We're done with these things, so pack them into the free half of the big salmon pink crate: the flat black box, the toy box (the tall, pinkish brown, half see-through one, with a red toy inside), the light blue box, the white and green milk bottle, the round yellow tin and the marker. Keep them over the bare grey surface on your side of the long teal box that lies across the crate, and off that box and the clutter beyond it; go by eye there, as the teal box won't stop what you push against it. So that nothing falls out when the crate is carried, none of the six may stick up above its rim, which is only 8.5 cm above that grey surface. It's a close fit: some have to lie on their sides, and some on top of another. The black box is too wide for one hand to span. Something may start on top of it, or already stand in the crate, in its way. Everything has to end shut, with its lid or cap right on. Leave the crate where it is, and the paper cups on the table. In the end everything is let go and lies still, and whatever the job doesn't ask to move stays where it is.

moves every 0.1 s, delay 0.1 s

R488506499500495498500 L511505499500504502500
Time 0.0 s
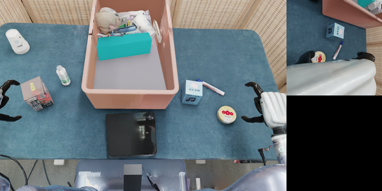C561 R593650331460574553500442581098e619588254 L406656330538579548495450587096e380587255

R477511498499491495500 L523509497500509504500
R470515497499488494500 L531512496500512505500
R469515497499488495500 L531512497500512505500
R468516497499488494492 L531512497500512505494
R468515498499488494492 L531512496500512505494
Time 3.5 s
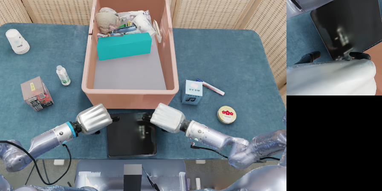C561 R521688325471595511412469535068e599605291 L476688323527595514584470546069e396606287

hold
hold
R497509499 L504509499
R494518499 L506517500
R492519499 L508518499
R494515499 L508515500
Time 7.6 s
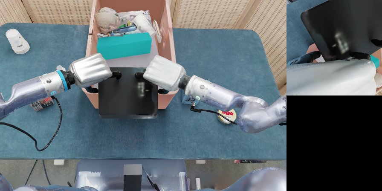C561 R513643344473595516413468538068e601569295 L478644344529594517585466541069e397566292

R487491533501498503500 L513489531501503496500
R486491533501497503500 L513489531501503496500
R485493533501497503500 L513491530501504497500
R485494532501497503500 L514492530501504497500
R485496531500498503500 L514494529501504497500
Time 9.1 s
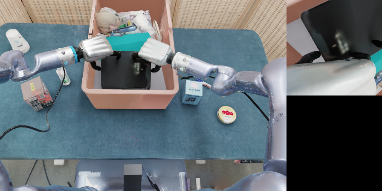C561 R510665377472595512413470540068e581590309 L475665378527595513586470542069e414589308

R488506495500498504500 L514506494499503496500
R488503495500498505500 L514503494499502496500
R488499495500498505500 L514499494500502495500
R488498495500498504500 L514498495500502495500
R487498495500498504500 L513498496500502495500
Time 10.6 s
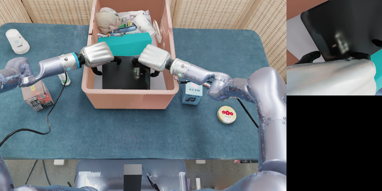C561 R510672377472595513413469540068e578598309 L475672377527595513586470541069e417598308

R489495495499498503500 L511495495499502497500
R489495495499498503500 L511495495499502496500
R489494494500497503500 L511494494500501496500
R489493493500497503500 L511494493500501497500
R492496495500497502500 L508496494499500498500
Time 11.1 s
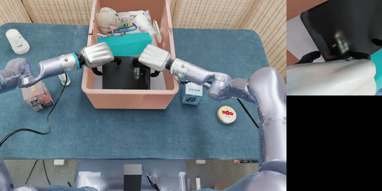C561 R510672377472595512414469540068e578598309 L475672377527595513586470542069e416597308

R495498497500498501500 L505499496
R499499498500499500500 L500500498499500499500
R504500499 L496501499
R503500499 L496491499
R501501500 L497482500
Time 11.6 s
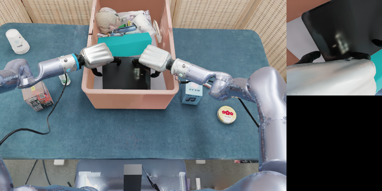C561 R510672376471595511413469538068e578597309 L475672376528595512585470542069e415596308

R494500499 L497474502
R491500498 L497473503
R489498498 L497476503
R491498498 L498483503
R491498498 L497486502
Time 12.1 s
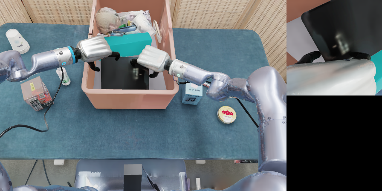C561 R508672376472595512413470539068e578597309 L474662376528595512586470542069e412587308

R491499499 L498488501
R491499498 L498488502
R492499498 L498490502
R492499498 L498491501
R492499498 L498491501
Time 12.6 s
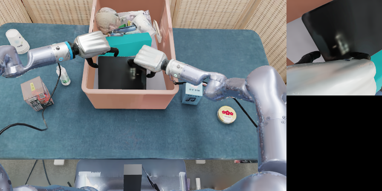C561 R506672376472595512413470539068e577597309 L473657376528595512586470542069e411582307

R492499498 L499494501
R492499498 L499497501
R494499498 L500498501
R496499498 L500498501
R497500499 L500498501
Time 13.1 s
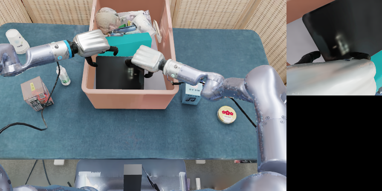C561 R504672375472595512413470539068e576597310 L473656376528595512585470542069e411581307

R497500499
R498499499
hold
hold
hold
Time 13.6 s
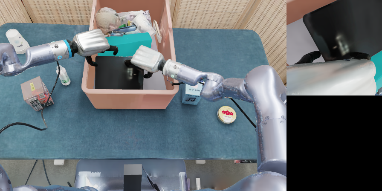C561 R503672375472595511413469539068e576597310 L473655376528595512585469542069e410580307

hold
R504497501 L495488497500498500500
R508495502 L490477493499495499500
R509483502 L479478489497490497500
R508473501 L471487485495487497500
R510465501500504499500 L469495483494487497505
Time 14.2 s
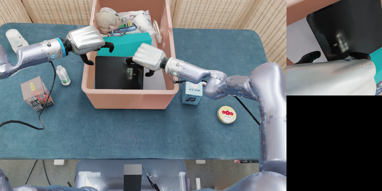C561 R505667375471595511413469538068e579593309 L468649372529595512581469550069e405573302

R513465500499507498500 L470496484494487496505
R511477498498506499500 L479498489496491497500
R519485496497510499500 L478498488496490497507
R528488494495516498500 L475496484495488496507
R533489493493520498505 L468497481494485496511
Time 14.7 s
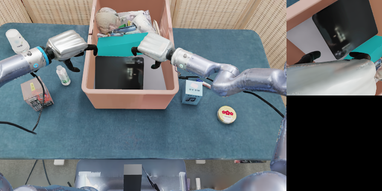C561 R511654375476596514418472549068e587580307 L457647364533594510568469567070e397566293

R532492491493520499505 L468496481494485496510
R532496489493520500509 L469496481494486495513
R534496491495520499508 L469496482495486496510
R534498492495519498512 L468497481494486496512
R534500493495519498510 L469497480494485496510
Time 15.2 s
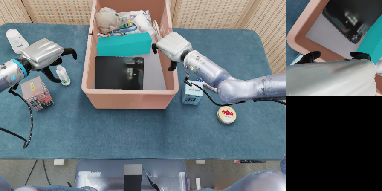C561 R527650372483598513440480577072e593570302 L442645355538592509547472584084e392560282

R534504493496519498514 L468498480495485496507
R533507493496520497511 L469498480494486496500
R533512493496520497513 L468498480494486496500
R531515493496519498510 L469497481495486496500
R530520492495518498507 L468498480494485496500
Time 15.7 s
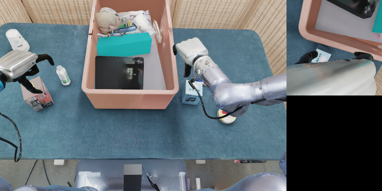C561 R544653369491599510469487594087e588566304 L427644345542590510524479595089e390554273

R528522493495518497500 L468497480494486496500
R526524493495518497500 L480498488497492498500
R525525494496517497500 L492500496
R515516497498510498500
R510515498498507499500
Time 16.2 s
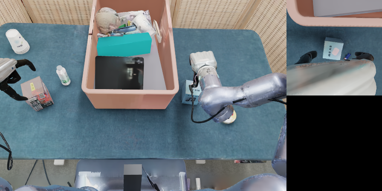C561 R557664366497600504498496600089e583572308 L418643339545589511508484598089e391549268

R511518498498508499500
R512520496497509499500
R507512498498505499500
R504510499499503499500
R503511500
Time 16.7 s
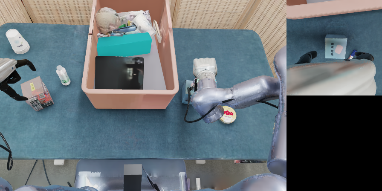C561 R561671365499600502510499600089e581578310 L418643339545589511508484598089e391550267

R504512499
R505510499499502500500
R504509498
R503509498
R503509499500502500500
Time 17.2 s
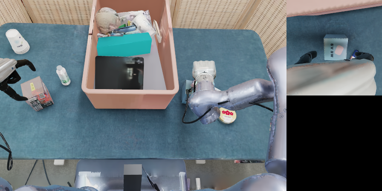C561 R562675365499600501512499599089e580582310 L418643339545589511508484598089e391550267

R504509499
R504506499
R503503499
R503501499
R502501499
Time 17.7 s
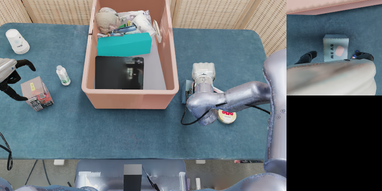C561 R562678365499600501513499599089e579584310 L418643339545589511508484598089e391550267

R502501499
R502501499
R502501499
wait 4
R500508500
R500516500
R500520499
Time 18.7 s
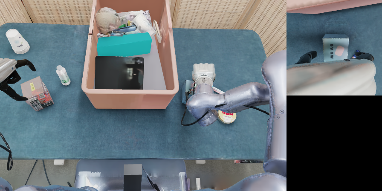C561 R562680365499600502513499599089e579586310 L418643339545589511508484598089e391550267

R500520499
R500517499
R500514499
R500510500
R500508500
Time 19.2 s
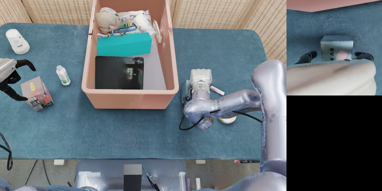C561 R563688365499600501513499599089e578593310 L418643339545589511508484598089e391550267

R500505500499500500460
R500502500499500500460
R500500500500500500460
R499500499500500500460
R500500500500500500460
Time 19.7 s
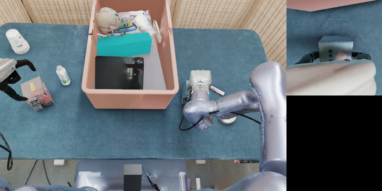C561 R563689365499600501513499599068e578594310 L418643339545589511508484598089e391550267

R500500500500500500460
R500496500
R500492500
R500477501
R499463503
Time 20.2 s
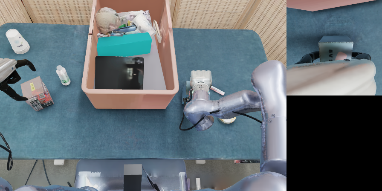C561 R563688364499600500513501599068e578592310 L418643339545589511508484598089e391550267

R499472504
R499488503
hold
R500499502
R500499502
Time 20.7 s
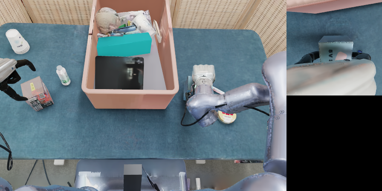C561 R563680364499600500514500599068e580585310 L418643339545589511508484598089e391550267

R500499501
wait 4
R498485503
R497470506500499500490
R493455514500498500490
R491450517500497500490
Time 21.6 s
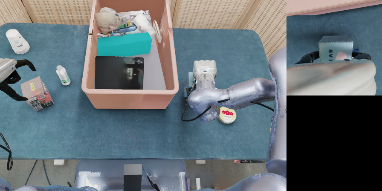C561 R562672366500600500513500599068e580579310 L418643339545589511508484598089e391550267

R488445522500497500490
R488445522500497500490
R483448523501497501490
R481452523501497501490
R476464520
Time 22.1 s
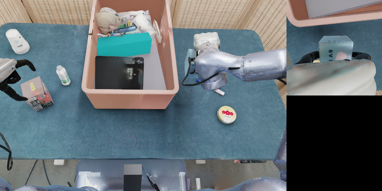C561 R556647375501600498507502600068e578560307 L418643339545589511508484598089e391550267

R473473518501498502490
R469485514
R468490514
R466495513501499501490
R466497513
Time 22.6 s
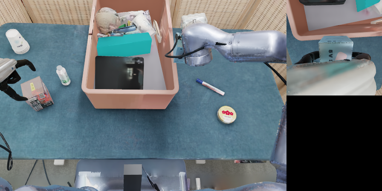C561 R543637383500600499505501600068e570556308 L418643339545589511508484598089e391550267

R467501513501499501490
R467502514
R469506514
R469509514501499501490
R475518512
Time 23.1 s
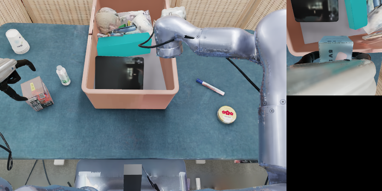C561 R527639390499600500504500600068e558562312 L418643339545589511508484598089e391550267

R480525510
R490531506
R496533502
R501522500
R502520500
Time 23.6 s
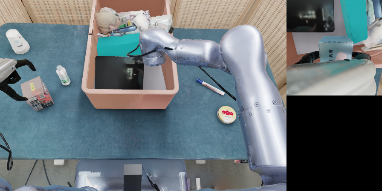C561 R520651393498600501503499600068e550573314 L418643339545589511508484598089e391550267

R501519502
R501523499
R501514500
R501511500
R501510501
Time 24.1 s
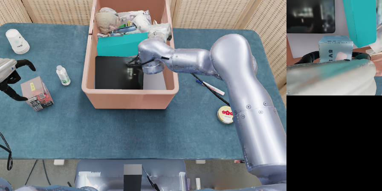C561 R520659393498600501503499600068e548578315 L418643339545589511508484598089e391550267

R501511500
R502509501
R502508501
R501508500
R501508500
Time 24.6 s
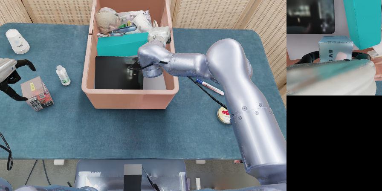C561 R520664393498600501503499600068e548582315 L418643339545589511508484598089e391550267

R501507500
R501504501
hold
hold
hold
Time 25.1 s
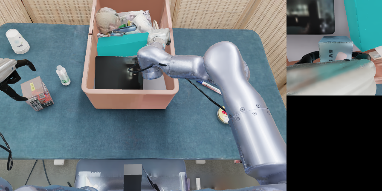C561 R520666393498600501503499600068e547583315 L418643339545589511508484598089e391550268

hold
R501500500500500499533 L492508501500496496500
R501500500500500499533 L484517502500492491500
R501499499500500500524 L479524501500490489500
R499499499500500500507 L479525501500490489500
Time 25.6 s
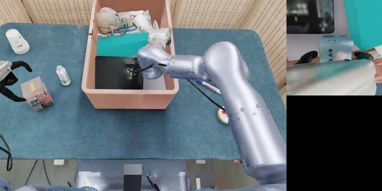C561 R521666393499600501503499600087e547583315 L413647340551585515500483599090e388555268

R500485500 L479524501500490488500
R500472500 L478524501500490488500
R502463498501500502500 L478524501500490489500
R506464494 L480525501500490489500
R506478495 L488515500501494493500
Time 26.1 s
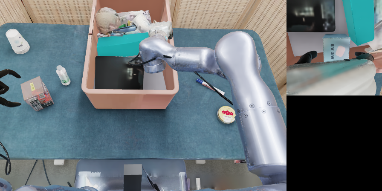C561 R521655392498600501503499600089e551576315 L402659341564573525479485597090e383571267

R512488489501499503500 L488515501501494493500
R518492481501497505500 L484518504501492490500
R528492478501498504500 L480525502500490489500
R527495477501498505500 L480526502500490489500
R526497476501497505500 L479525502500490489500
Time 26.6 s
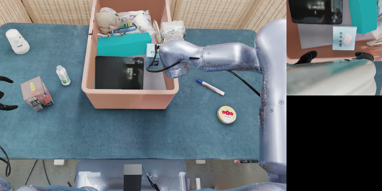C561 R529649385491600504500496600089e565567313 L393668342571561536463489592090e382584266

R527497476501497505500 L480525502500490489500
R527497476501498505500 L481526503500490489500
R527497476501498505500 L482527504500490488500
R526496476501498505500 L496526508500492491500
R526496476501498505500 L510526511500495494500
